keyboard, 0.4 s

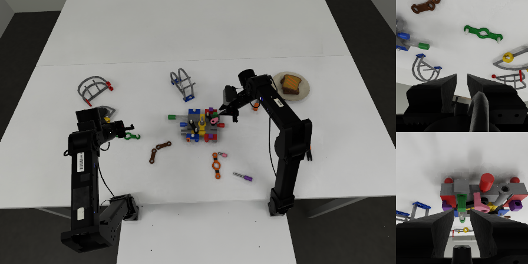R 85 824 561, -65 76 3, -5 -1 -100, 23. L -309 735 431, 13 75 65, -98 20 -4, 17. Camera 908, -2 87 49, 100 2 0

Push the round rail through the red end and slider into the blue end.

R> d19 f9 w11 k3 e13 l6
